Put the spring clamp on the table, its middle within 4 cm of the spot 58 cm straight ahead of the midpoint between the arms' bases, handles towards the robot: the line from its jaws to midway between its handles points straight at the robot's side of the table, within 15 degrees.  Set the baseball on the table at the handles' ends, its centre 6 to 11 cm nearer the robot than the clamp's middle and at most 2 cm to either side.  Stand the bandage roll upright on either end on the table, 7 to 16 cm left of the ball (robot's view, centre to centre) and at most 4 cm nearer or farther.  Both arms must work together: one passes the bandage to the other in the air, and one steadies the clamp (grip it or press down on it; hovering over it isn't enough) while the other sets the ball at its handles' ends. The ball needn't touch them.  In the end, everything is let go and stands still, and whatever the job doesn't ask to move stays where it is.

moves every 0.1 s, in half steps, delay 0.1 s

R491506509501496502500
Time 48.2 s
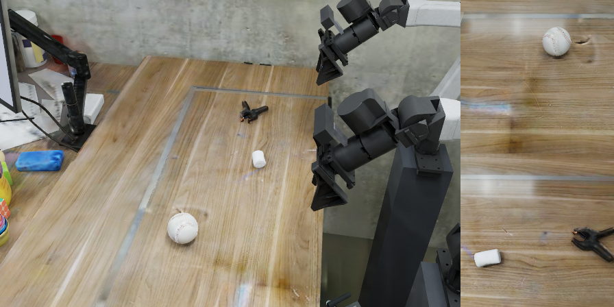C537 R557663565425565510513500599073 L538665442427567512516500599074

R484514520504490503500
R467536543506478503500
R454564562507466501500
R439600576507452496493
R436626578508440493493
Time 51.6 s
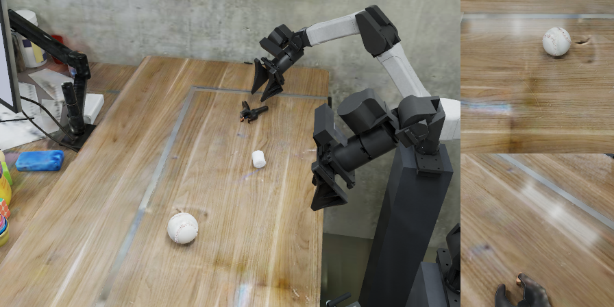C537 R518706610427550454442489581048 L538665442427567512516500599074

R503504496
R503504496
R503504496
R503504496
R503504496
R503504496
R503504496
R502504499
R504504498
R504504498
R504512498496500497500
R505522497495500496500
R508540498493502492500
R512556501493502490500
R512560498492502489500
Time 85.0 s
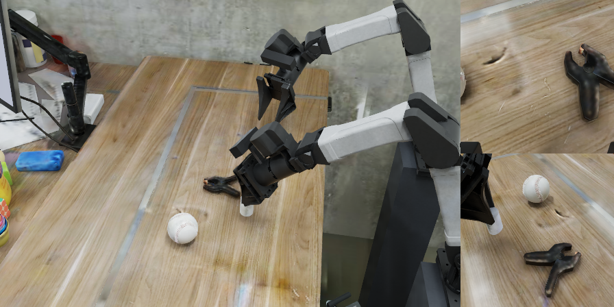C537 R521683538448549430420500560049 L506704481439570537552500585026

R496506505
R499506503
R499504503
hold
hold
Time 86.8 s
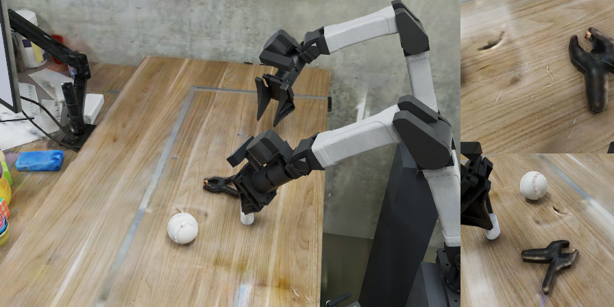C537 R520684539448550431420500560050 L506710480442574535551500586026

L507514501
L506514499
L506514499
L506514499
L506514499
L506514499
L504514500
L504512500
L504508500
L504506500
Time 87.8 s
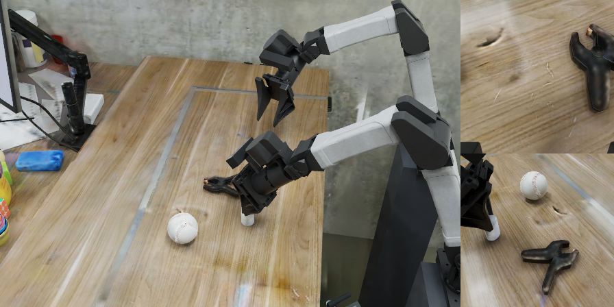C537 R520684539448550431420500560050 L506711480442574535551500586026

L504506500
L504506500
L504506500
L504506500
L504506500
L504506498
L504506498
L502504499
L502504499
L502504499499500498508
L502504499
L502504499
L502504499
L502504499
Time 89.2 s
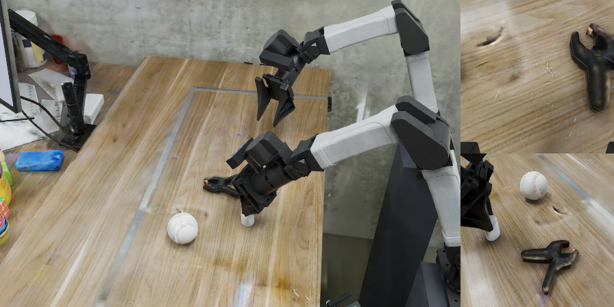C537 R520684539448550431420500560050 L506712480443574535551500586027

L502504499
L502504499499502498514
hold
L500502500498500501496
L496492502500500504487
L495486503
L495486503
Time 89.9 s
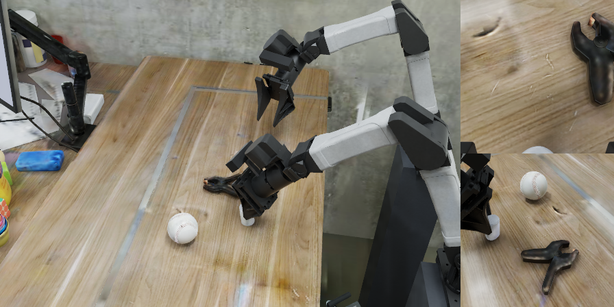C537 R520684539448550431420500560050 L507714480445576534551499586030

L496486505
L496486505502502504508
L495486503502502504508
L495486503
L493486504
L493486504
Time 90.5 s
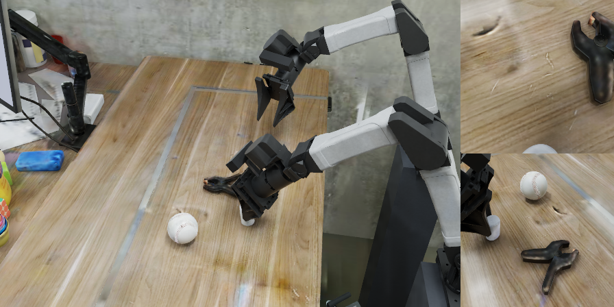C537 R520684539448550431420500560050 L508714480445576534551499586039

L493486504
L493484504501500506535
L493484504501500506535
L493466504503502510522
L491446505505502513500
L487410505509502520500
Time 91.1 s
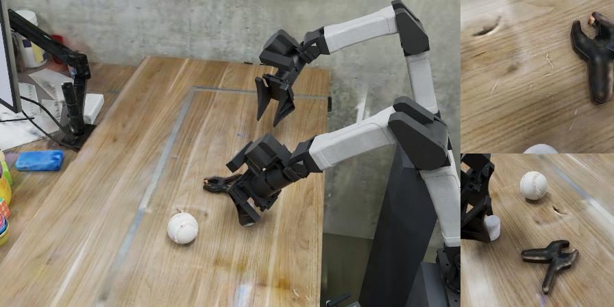C537 R520684539448550431420500560050 L508714480445576534551499586074

L482374505512500530500
L457350496516494537500
L438346486517490539500
L399374469516480537500
L371394447516470534500
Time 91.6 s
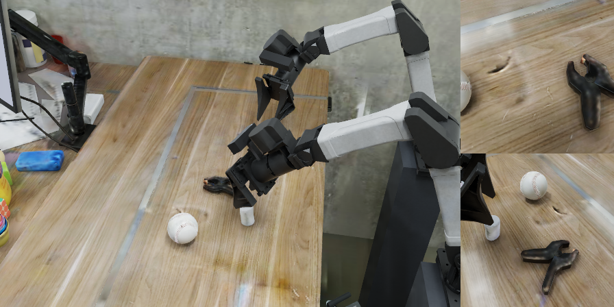C537 R520684539448550431420500560050 L502699481435567537550501586074

L349416432515464533500
L349452423514460526500
L373490434510466518500
L393504446508470511500
L425516466504480507500
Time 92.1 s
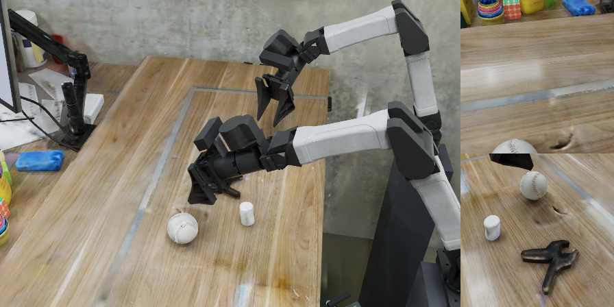C537 R520684539448550431420500560050 L474689471418551527532500595074

L446522479502486504500
L465518485501490502500
L474510487501492502500
L482496484502494504500
L487486484500494504500
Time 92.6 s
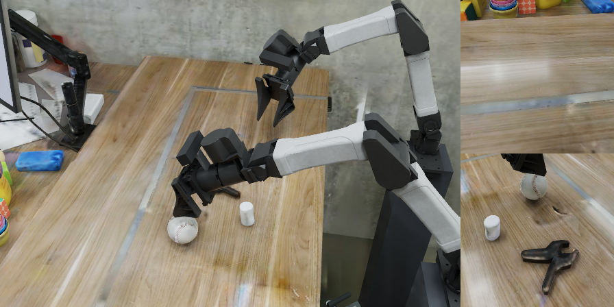C537 R520684539448550431420500560050 L466696470418552523527500596074

L487482484501496506500
L487482484501496506500
L490484485500496504500
L490484485500496504500
L490484485500496504500
L489484483500496504500
L490484485500496504500
L490486485500496504500
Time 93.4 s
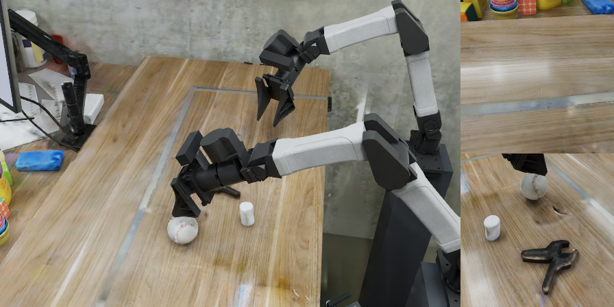C537 R520684539448550431420500560050 L466696469417551523527500596074

L492490486
L492490486
L492490486
L492490486
L492490486
L493490488
L493490488
L494492494
L496492497
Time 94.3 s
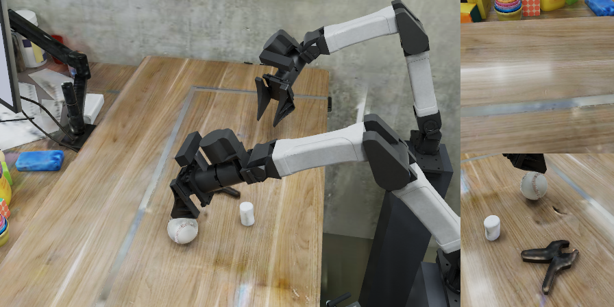C537 R520684539448550431420500560050 L465696468417551522525500597074

L496490497
L496492497
L496492497
L496492497
L496490497
L496492497
L496492497
L496492497
L497492499
R492504493 L497498499
R481508485 L496506497500498500500
R454518466504500503493 L501526497500498496500
R430528447504500503493 L503546496498498492500
R410540426505502502487 L504566495498498488500
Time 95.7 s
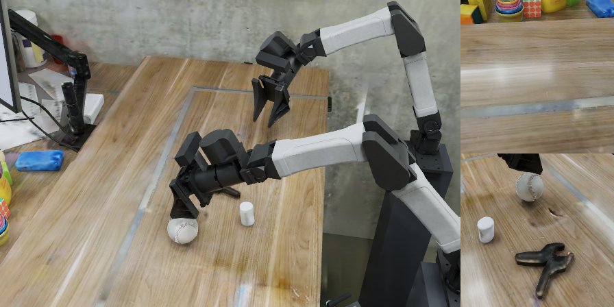C537 R516686538447550431420498560043 L465696468417551522525500597074

R400548416506504499487 L506578494497498486500
R400552420508506498487 L508576493497498486500
R398552426508508498491 L508570493498498488500
R412554443508510498493 L506554494499498489500
R429558457506510494496 L507548496500500491500
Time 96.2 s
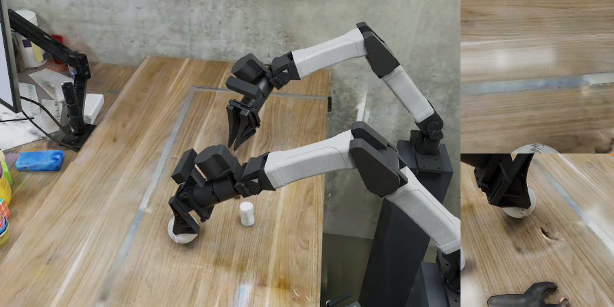C537 R495695521448551431418494557015 L466709467421558520524500597074

R457562476504510491500 L506534499499500494500
R474562487504508491500 L506522499
R489548492502506492500 L504514500
R490534494502504495500 L504512500
R493516492 L504512500
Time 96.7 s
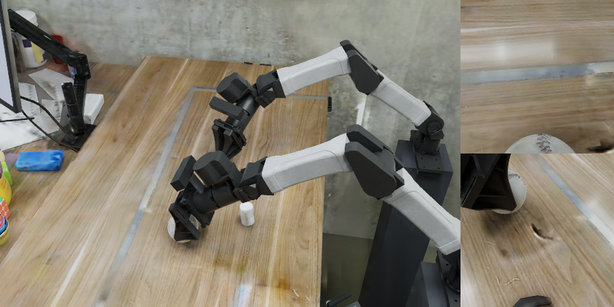C537 R487706517449554433419496559011 L466713467422560519524500597074

R496508493 L504512500
R499506494 L504514500
R501508493 L504514500
R501508493 L506514499
R501508493 L506514499
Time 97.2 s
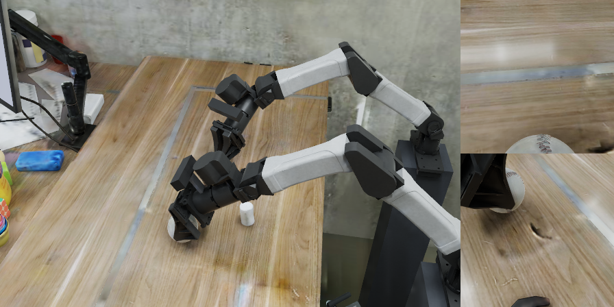C537 R487706517448554433419496559011 L466713467422559519524500597074

R501508493 L506514499
R501508493 L506514499
R501508493 L506514499
R501508493 L506514499
R500508496 L506514499
R499508498 L506514499
R499506498 L506512499
R499506498 L506512499
R499504498 L506510499
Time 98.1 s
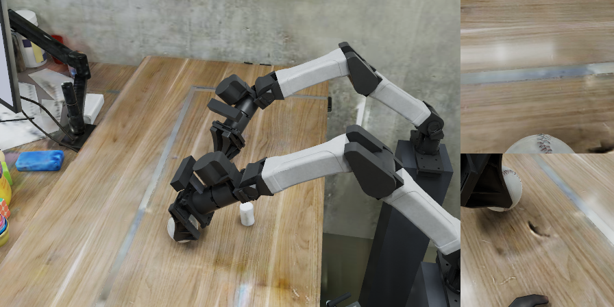C537 R487707517448555434420496560011 L466713467422559520524500597074

L506510499
R498502496 L506510499
R501502497 L506510499
L504508500
R503502496 L504506498
R503502496 L502504499
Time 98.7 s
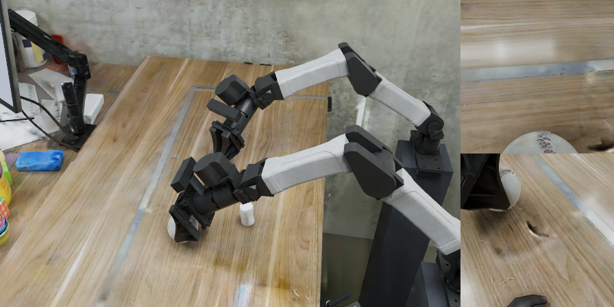C537 R486707517448555435420496561011 L466714467422560519524500597074

R503502496
R503502496
R503502496
R503502496 L502500499499500498493
R503502496 L502500499499500498493
L500500500500500500487
L500500500500500500493
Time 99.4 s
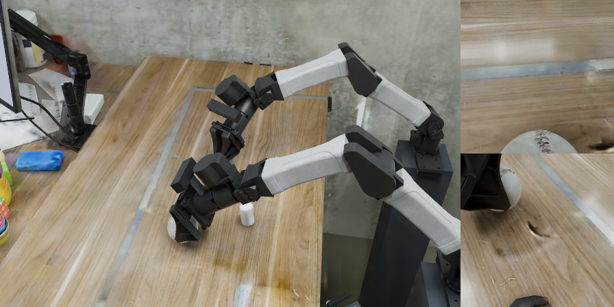C537 R486707517448555435420496560011 L467714467423560519524500597070

L500500500499500498487
L501500502499500498493
L501500502500500500493
L501500502500500500493
hold
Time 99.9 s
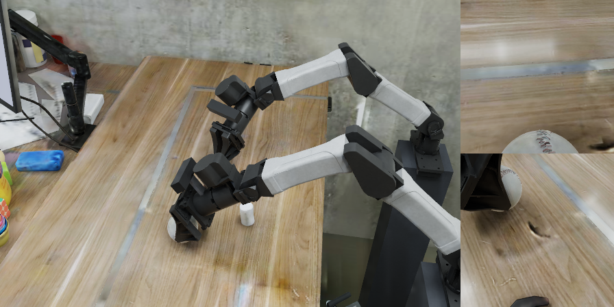C537 R486707517448555435420496560011 L466714466423560519524500597069

L503494501
L503490501
L505464502
L507436501
L512396501
L514356501502502504490
L520332521504510511490
L523308538507516521490
L544302569509530529490
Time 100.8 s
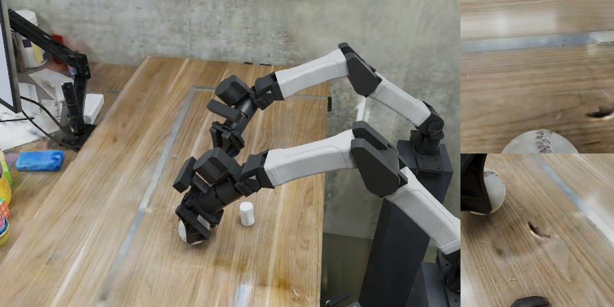C537 R486707517448555435420496560011 L474712465432571517524500597069

L572316591509542529490
L604352616509554525490
L618390629509560520490
L618424629510554518490
L611438624510546519490
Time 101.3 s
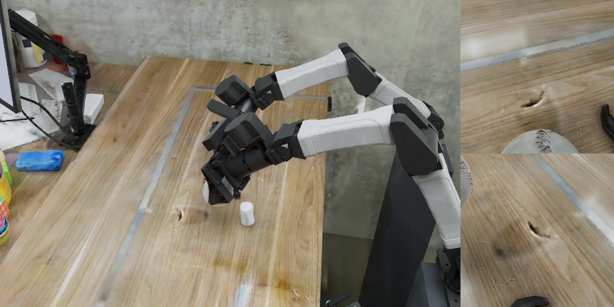C537 R486707517448555435420496560011 L490695480432565535545499589069

L596448623512532523490
L586454621516522525490
L570464612516512525490
L560476597516504521490
L535488568512498514490
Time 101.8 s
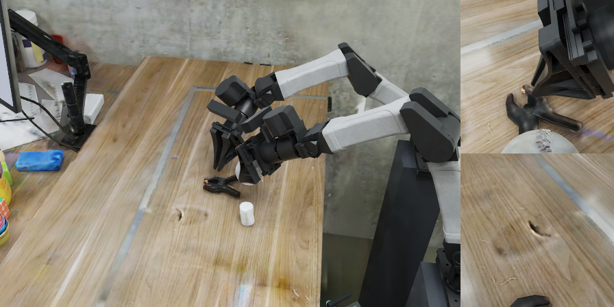C537 R487707517448555435420496560011 L509700504436557551562500578069

L514496547507494508490
L497508531502494504490
L488526520499496498490
L485518515
L482492521503500505490
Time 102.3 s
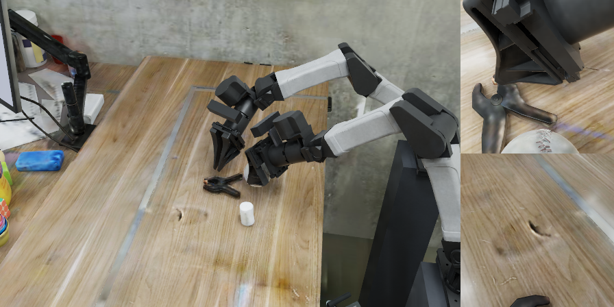C537 R487708517448555435420496560011 L514710510436559550561500579069

L481462524507500510490
L479448525508500511490
L479442525509500513490
L479442525509500513490
L479444525509500513490
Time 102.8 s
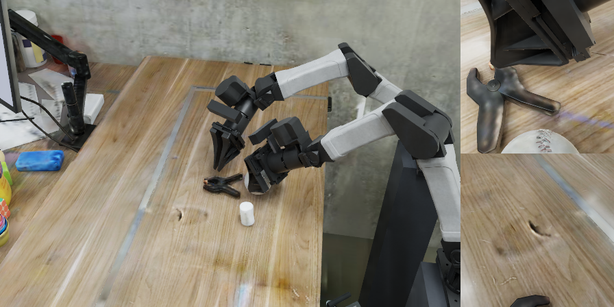C537 R487708517448555435420497560011 L514714510437561548561500579069

L479444525509500513490
L479444525510500510490
L479444525510502510490
L479444525510502510490
L480444527508502511490
L483444527508502511490
L481444528508502511490
L480444527508502511490
L500500500500500500490
hold
L502498504
L503494505
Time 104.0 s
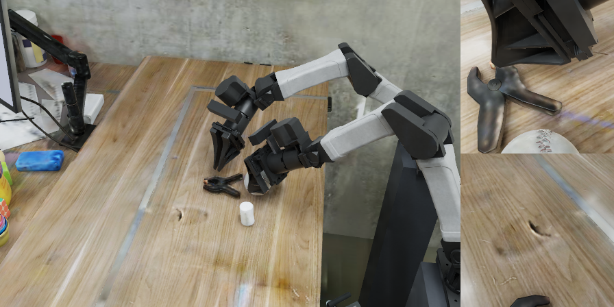C537 R487708517448555435420497560011 L514714510437561548561500580069

L503494505
L497474515505502504490
L493456524507504510490
L484428538512504514490
L478400551516504521490
L475400546516504521490
L474404544515504519490
L482426530512502514490
L488446520507502510490
L490448519507502510490
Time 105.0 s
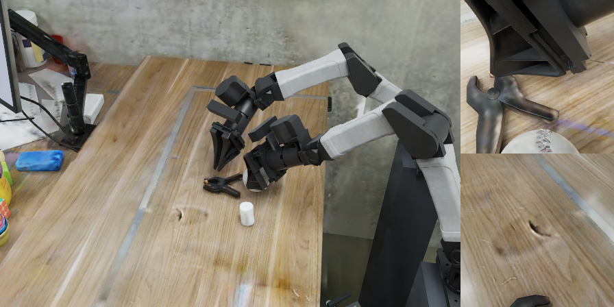C537 R487708517448555435420497560011 L513712511436560549561500579069

L488448520507502510490
L488448520507502510490
L488448520507502510490
L488448520507502510490
L488448520507502510490
L488448520507502510490
L489450517507502510490
L494458515507502508490
L499468510506502506490
L498470508506500506490
L497470506506500506490
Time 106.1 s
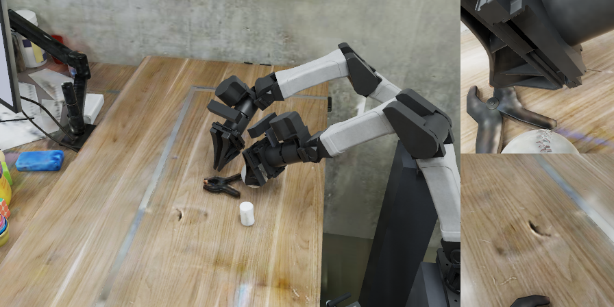C537 R487708517448555435420497560011 L512710513435558550561500579069

L498470508505500504490
L497470506505500504490
L497470506506500506490
L497470506506500506490
L498470505505500504490
L498470505505500504490
L497470506506500506490
L497470506506500506490
L498470505505500504490
L498470505505500504490
L497470506506500506490
L497470506506500506490
L498470505505500504490
L498470505505502504490
L498470505505500504490
L498470505505500504490
L497470506506500506490
L495458507507500508490
L494448506507500510490
L492448507507500510490
L494450506507500510490
L497468506506500506490
L500484504504500503490
L500486504
L498484505
L498484505
L498484505
L498484505
L498484505
L500486504
L500486504
L499486503
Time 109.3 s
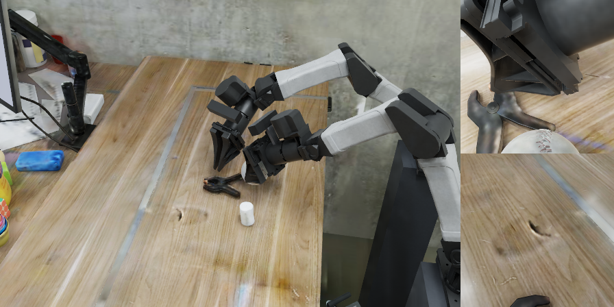C537 R487708517448555435420497560011 L512708513435557550561500579069

L499486503
L498486501
L498486501
L498486501
L498486501
L498486501
L498486501
L498488501
L500494500
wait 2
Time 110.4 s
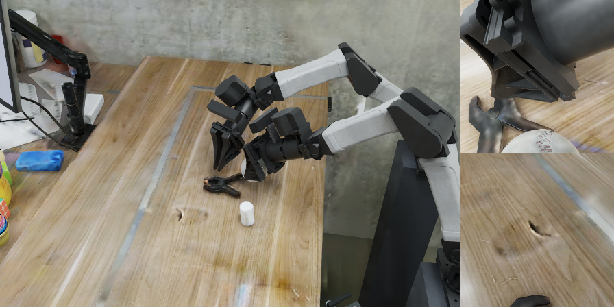C537 R487708517448555435420497560011 L511706513434555551561500579069

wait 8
R500504500
R500506500
R502516499501500497500
R502524499500500496500
R503534501501500493500
R504546500500500491500
R504558500501500490500 L502506499
R506568499501500488500 L502510499497502499490
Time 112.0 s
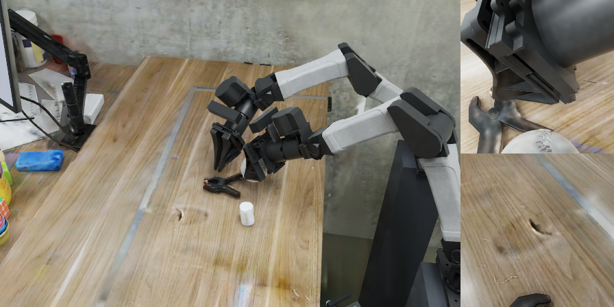C537 R487708517448555435420497560011 L511706513434555551561500579069

R507570501502500487500 L504520498496502497490
R507566501501500488500 L505528497495502496490
R504552500501500490500 L505538497494502494490
R504542500501500493500 L507548496493502492490
R502532499 L507554496493502490490
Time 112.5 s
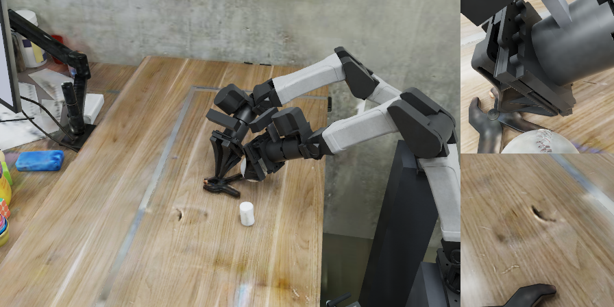C537 R488714517451558435420500560011 L511706514434555551561500579069

R500524500 L509562495490502490490
R500522500 L509566495490500490490
R499518498501500497500 L509568495490500490490
R497518499 L509564495490502490490
R497518499 L509560495492502489490
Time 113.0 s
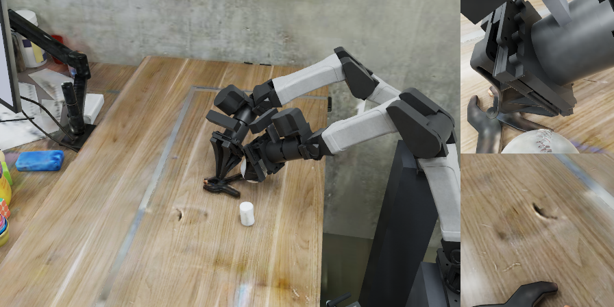C537 R488715517451558435420501560011 L511707514434555551561500579069

R497518499 L509556495493500490490
R497518499 L509556495493500490490
R497518499 L508556493493500490490
R497518499 L508556493493502490490
R497518499 L509556495493502490490
R497514499 L509556495493500490490
R497512499 L508558493491500491490
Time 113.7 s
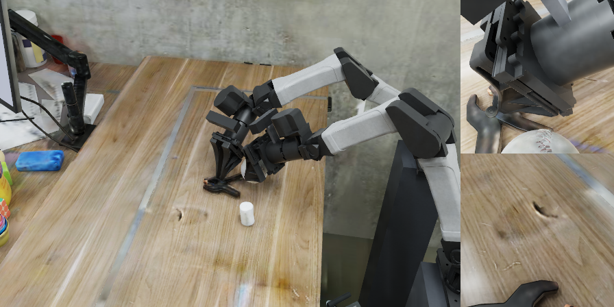C537 R488715517451558435420501560011 L511707514434555551561500579069

R497512499 L508558493491500491490
R497512499 L508556493493502490490
R497512499 L509556495493502490490
R500512500 L509556495493502490490
R500512500 L508556493491500491490
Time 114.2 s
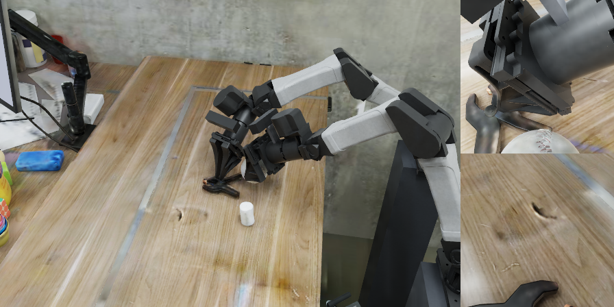C537 R488715517451558435420501560011 L511707514434555551561500579069

R500512500 L508556493491500491490
R500512500 L508556493493500490490
R500512500 L508556493493502490490
R500512500 L509556495493502490490
R500500500 L500500500500500500490
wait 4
L503522496497500495490
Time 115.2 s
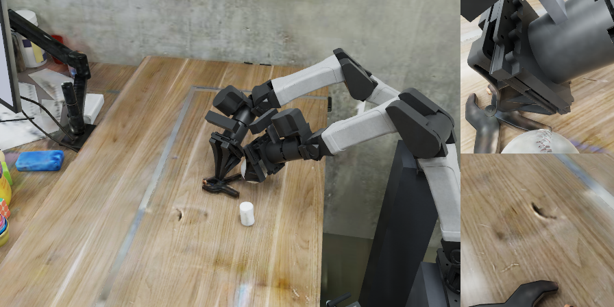C537 R488715517452558435420501560011 L511707514434555551561500579069

L505544493493500492490
L508572489491500487490
L509600484486500483490
L509598484486500483490
L510586485488500486490
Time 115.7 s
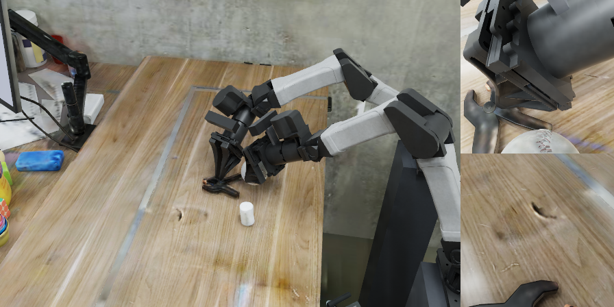C537 R488715517452559435420501560011 L512710513435557550561500579069

L507542492493500492490
L504514495496500497490
L503514496
L501516493
L501516493
L502516495
L502516495
L501516493
L501516493
L502516495
L502516495
L501516493
L501516493
L501516493
L502516495
L502516495
L502516495
L502516495
L501516493
L502514495
L502514495
L502514495
L502514495
L503514496
L503514496
L503514496
L503514496
L503514496
L502514495
L503512496
L503512496
L503512496
L501512497
L501512497499500498514
L504512498499500498505
L504512498
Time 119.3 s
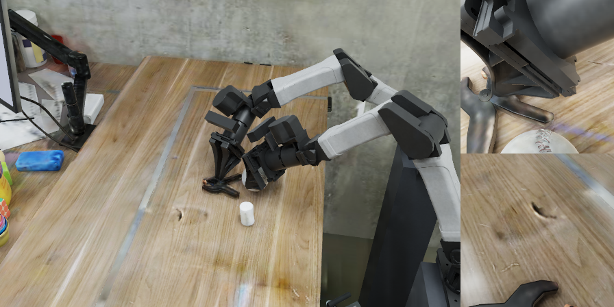C537 R488715517452559435420501560011 L512714513437560549561500579071

L504512498
L504512498
L504512498
L504512498
L504512498
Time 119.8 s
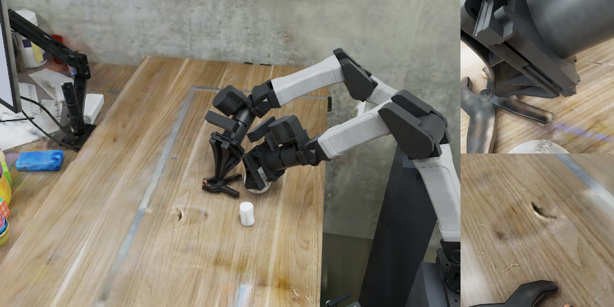C537 R488715517452559435420501560011 L512713513436559549561500579073

L502508499
L502506499
L502494499500502500500
L500484500502502504500
L499470503505502504500
L499458503506502506500
L497448504507502508500
L498436505507502510500
R500490500499500503500 L497418506509502513500
R499480498498500505500 L497404506513502516500
R499448498497500511500 L499386503514502517500
R499414498498500517500 L503374501515502519500
R501374497496498522500 L519370485515502519500
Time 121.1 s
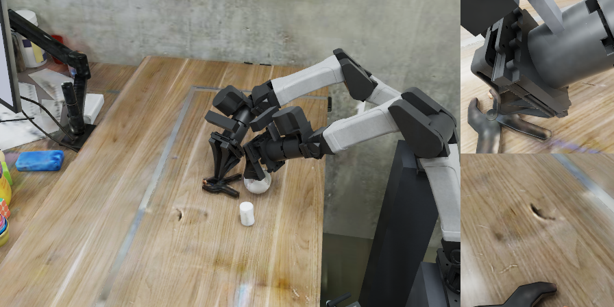C537 R487715517451558435420500560011 L511703514433553552561500579073

R496330497496498530500 L536374469514502517500
R493306504497500536500 L560390447508502511500
R496304509497502536500 L575402429507502508500
R498346533497506529508 L579424423502500504500
R499392553499510519508 L573438424
